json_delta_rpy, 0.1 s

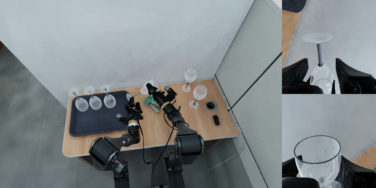R 381 -75 235, 92 39 -8, 13 -46 -88, 74. L 322 33 195, 99 -12 -6, 11 49 86, 55. Camera -173 26 1047, 54 -4 -84, -11 -99 -3

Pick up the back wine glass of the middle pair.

{"right": {"grip": 0.64}, "left": {"grip": 0.56}}
